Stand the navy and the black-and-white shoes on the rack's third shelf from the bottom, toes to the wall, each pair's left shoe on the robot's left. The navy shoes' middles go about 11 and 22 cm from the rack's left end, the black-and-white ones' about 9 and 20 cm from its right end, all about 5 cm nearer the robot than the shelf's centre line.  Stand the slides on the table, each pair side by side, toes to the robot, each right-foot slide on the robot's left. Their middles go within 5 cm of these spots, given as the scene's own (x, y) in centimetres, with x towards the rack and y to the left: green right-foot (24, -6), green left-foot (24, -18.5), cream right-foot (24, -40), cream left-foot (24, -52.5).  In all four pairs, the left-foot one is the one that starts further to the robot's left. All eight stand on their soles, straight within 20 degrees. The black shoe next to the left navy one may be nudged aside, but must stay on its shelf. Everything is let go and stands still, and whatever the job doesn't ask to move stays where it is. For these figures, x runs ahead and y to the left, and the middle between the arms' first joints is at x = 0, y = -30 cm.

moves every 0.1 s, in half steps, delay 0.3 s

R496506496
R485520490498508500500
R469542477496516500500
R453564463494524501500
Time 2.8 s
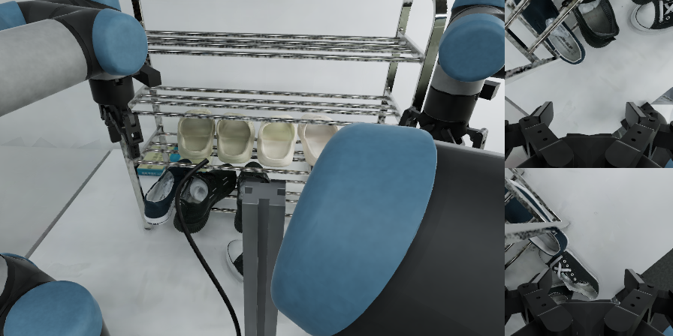C535 R584596385501600499567498426085 L433596401497600498566501425085

R440582451494530501500
R433596439492536501500
R428606430492540499500
R428614420490540499500
R430618413490540497500
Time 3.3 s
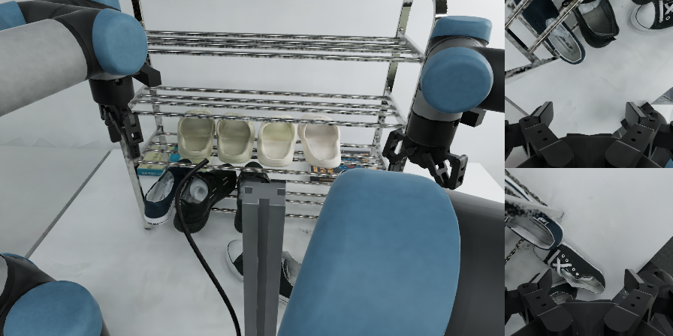C535 R574610377501600495552496414085 L433596401497600498566501425085

R438614413490540497500
R444608414491538495500
R453598421493534495500
R462584432493528495500
R474564445493522495500
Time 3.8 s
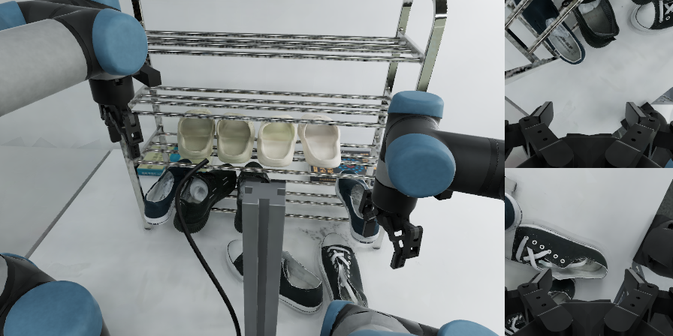C535 R560635359500599488522488403085 L433596401497600498566501425085

R484542464496514496500
R492520481498506498500
R497508494
R500504496
R500504496
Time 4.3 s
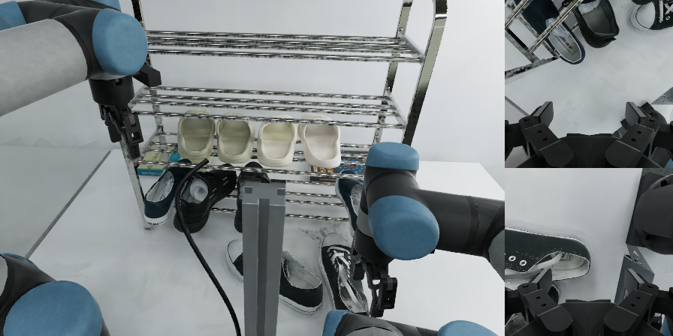C535 R554648349501599485506485401085 L433596401497600498566501425085

R500504496
R500502496
hold
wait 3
R500512498500500500460
R500524498500500500460
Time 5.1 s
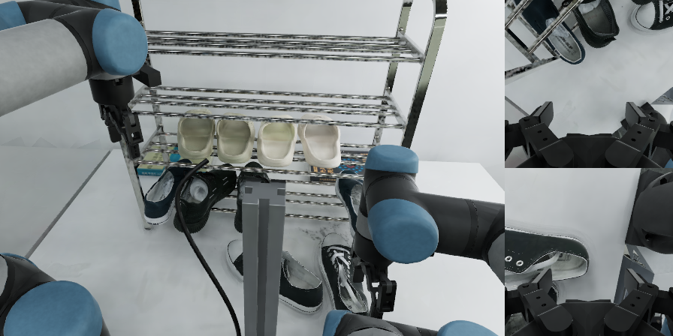C535 R554648348501599484507484401085 L433596401497600498566501425085

R502534496500500500460
R502528498500500500471
R502528496500500500486
R500528496500500500495
R501534494
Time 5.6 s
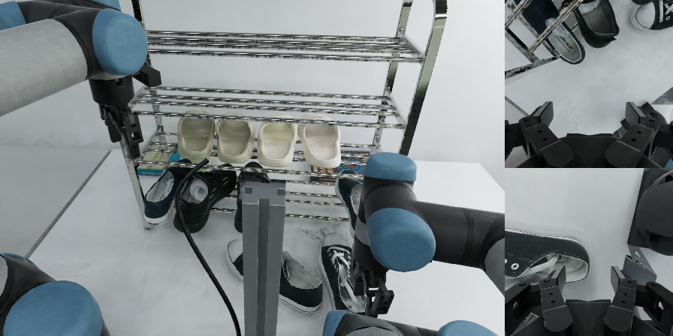C535 R554652348501599485507484401045 L433596401497600498566501425085

R501534494
R502528496
R500522496
R500516498
R500514498
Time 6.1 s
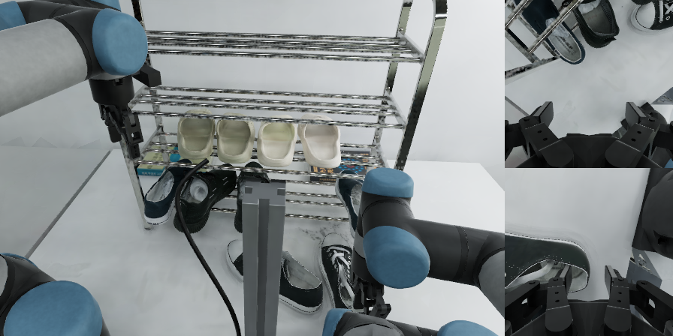C535 R554659347501599485507485401040 L433596401497600498566501425085

R500512498
R500508498498500500460
R500504498498500500460
R500500500500500500460
R500500502500500500475
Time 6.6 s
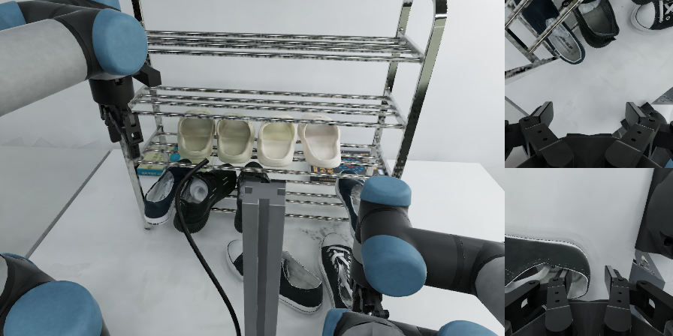C535 R554662346501599485507485401040 L433596401497600498566501425085

R500500502500500500490
R500500500500500500491
R500500500502500500492
R500500500500500500492
R497492494
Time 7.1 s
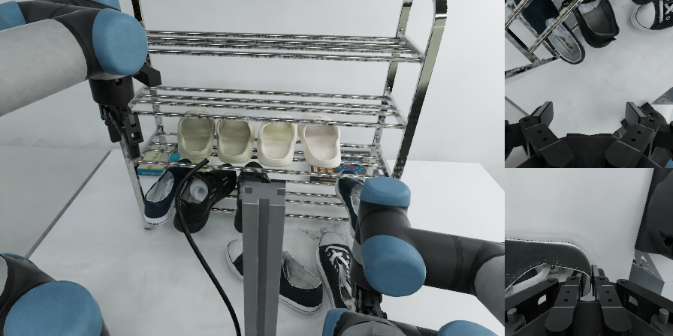C535 R554662346501599484507484402008 L433596401497600498566501425085

R494484487
R492484483
R494490487
R495494489
R495494491
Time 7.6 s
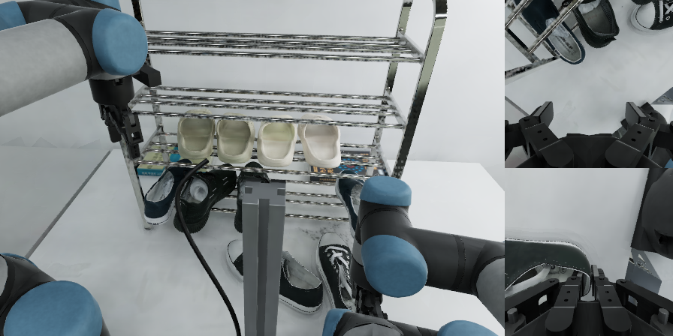C535 R553660344501599484507483402008 L433596401497600498566501425085

R495494491
R495496493
R495496493
R496496496
R499486492
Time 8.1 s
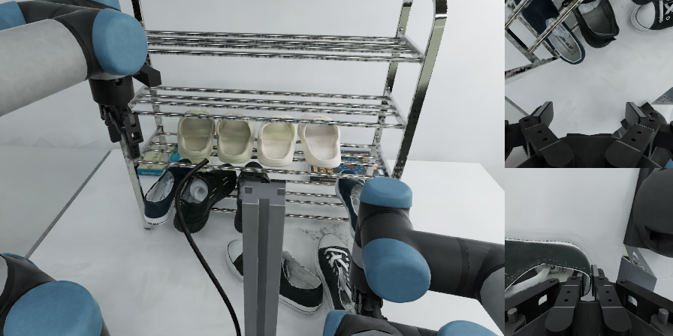C535 R552659342501599484507483402008 L433596401497600498566501425085

R500488496
R500490498
hold
hold
hold
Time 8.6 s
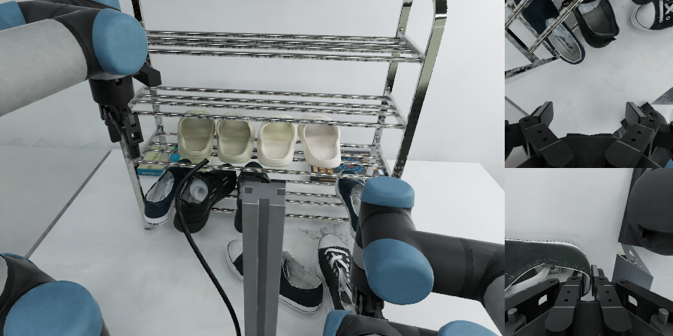C535 R552658340501599484507483402007 L433596401497600498566501425085

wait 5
R504494504500496500493
R513478511500488498493
R526456519500478496493
R537434528499468494493
R548418531497460494493
R556408532495454494493
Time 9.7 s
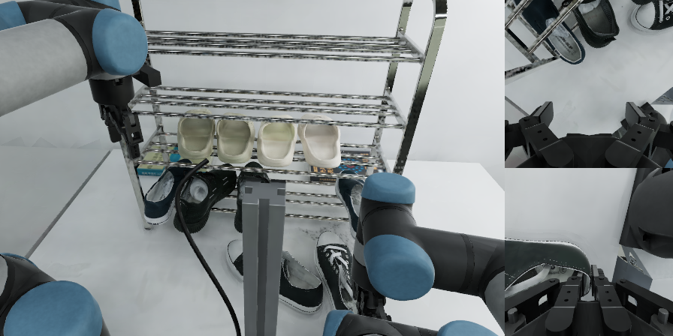C535 R554654342503599484513484402007 L433596401497600498566501425085

R560402529493452495493
R560402527491454493493
R555406522491456493493
R548418515491462495493
R537434510492470497493
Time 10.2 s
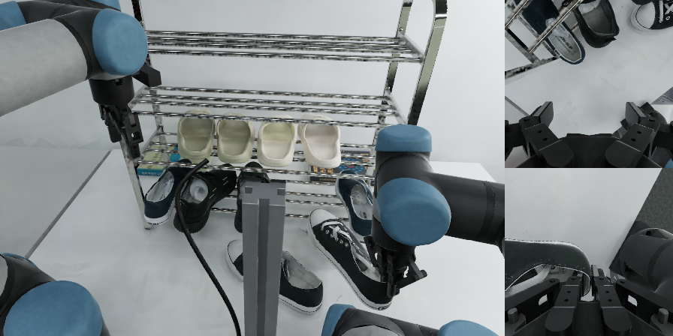C535 R566633349513598484544480413007 L433596401497600498566501425085

R523460505494482499493
R510484503496492498493
R504498500
hold
hold
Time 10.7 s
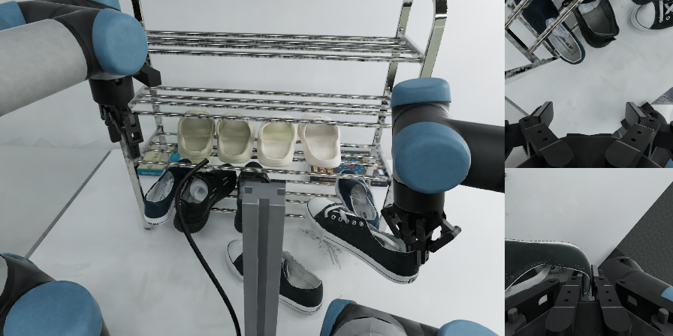C535 R573620351519597483561475425007 L433596401497600498566501425085

hold
R500488504
R495452511500504502493
R486402516502506504493
R476358519503510508493
R470336516503510508493
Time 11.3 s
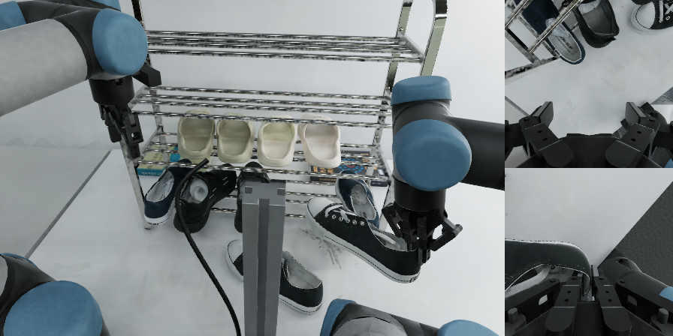C535 R573618352519597482560474425007 L433596401497600498566501425085

R467332510501512508493
R466346500501510508493
R469374495501508506493
R479420494500506504493
R490466497
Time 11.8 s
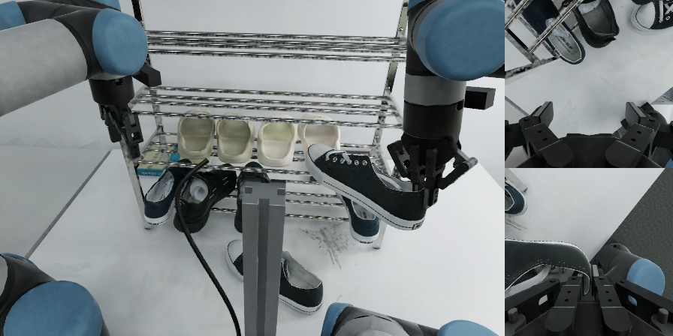C535 R567583355513598483555479419007 L433596401497600498566501425085

R498494498
hold
hold
hold
R499500506500502502493
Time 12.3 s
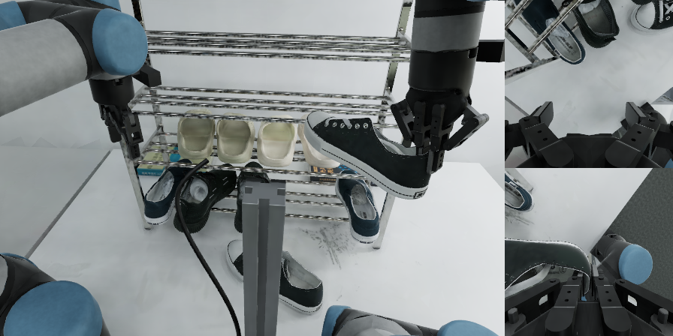C535 R564573354510598483553480418007 L433596401497600498566501425085

R498498518502510500493
R496492539504522500493
R495488559508534499493
R493486575508542501493
R490488588510548499493
R489490596508552499493
R487490598508554501493
R487492594506552501494
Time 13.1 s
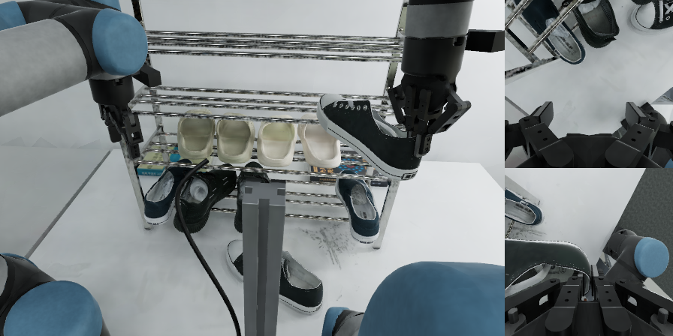C535 R563570367506599486531484406007 L433596401497600498566501425085

R484496588506548501494
R485500576504542502494
R487500562504532502494
R492500539502520502494
R496500519502508500494
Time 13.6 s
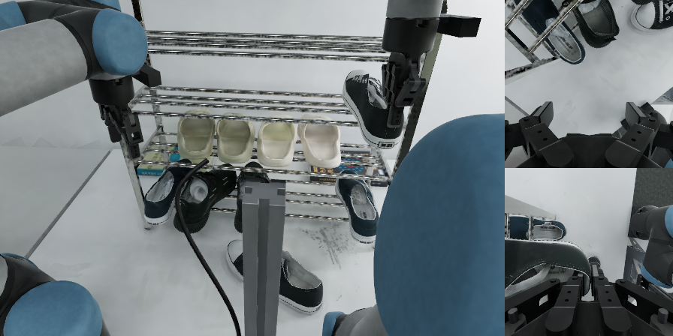C535 R560569387501599489492489401007 L433596401497600498566501425085

R498500504
hold
hold
hold
R498510500504500504493
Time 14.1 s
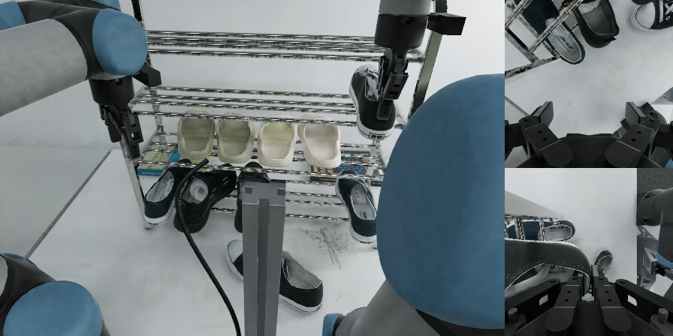C535 R559569392500600490483490402007 L433596401497600498566501425085

R498520500507500507493
R498524500507500505493
R500520500
R500514498
R500510498
R500504498500500500514
R500502500500500500505
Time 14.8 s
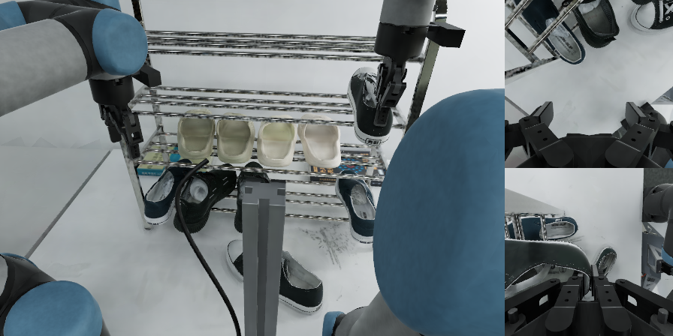C535 R558573392497600493484493402007 L433596401497600498566501425085

R500502498500500500511
R500500498
R500500498500500500517
R500500500500500500513
R501498512512500499524
